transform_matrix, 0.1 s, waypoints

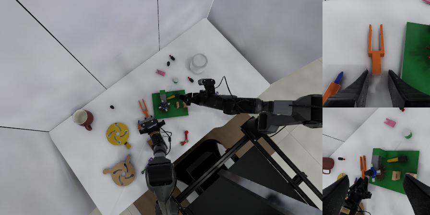R 327 -97 211, 66 26 -71, -31 -76 -57, 82. L 390 108 17, 75 -22 -62, -29 -96 0, 29. Camera 240 140 1022, 15 -12 -98, -63 -78 0
right matrix: 0.689 -0.309 0.656 0.327 -0.593 -0.760 0.264 -0.097 0.417 -0.571 -0.707 0.211; gripper: 0.082
left matrix: 0.597 -0.288 0.748 0.390 -0.183 -0.957 -0.223 0.108 0.781 -0.004 -0.625 0.017; gripper: 0.029

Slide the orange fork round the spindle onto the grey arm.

right matrix: 0.689 -0.311 0.654 0.326 -0.591 -0.763 0.261 -0.097 0.418 -0.567 -0.710 0.211
left matrix: 0.595 -0.279 0.754 0.399 -0.169 -0.960 -0.222 0.107 0.786 0.004 -0.618 0.017; gripper: 0.028
